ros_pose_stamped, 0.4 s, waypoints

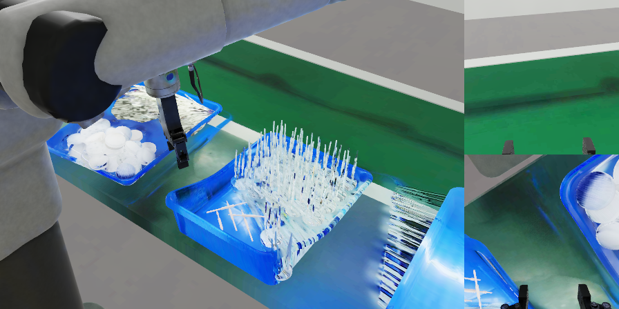R 309 -56 79, 10 -5 -99, 50 87 1, 50. L 561 223 105, 94 -14 -32, -15 -99 -1, 70. Camera -206 -564 634, 63 47 -62, 60 -80 1
right_pose: {position: {x: 0.3090, y: -0.0555, z: 0.0786}, orientation: {x: 0.259, y: 0.964, z: -0.011, w: 0.054}}
right_gripper: {position: 0.0504}
left_pose: {position: {x: 0.5611, y: 0.2231, z: 0.1050}, orientation: {x: 0.809, y: -0.061, z: 0.584, w: 0.040}}
left_gripper: {position: 0.0700}

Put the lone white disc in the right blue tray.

right_pose: {position: {x: 0.3177, y: -0.0034, z: 0.0765}, orientation: {x: 0.193, y: 0.980, z: -0.009, w: 0.037}}
right_gripper: {position: 0.0509}
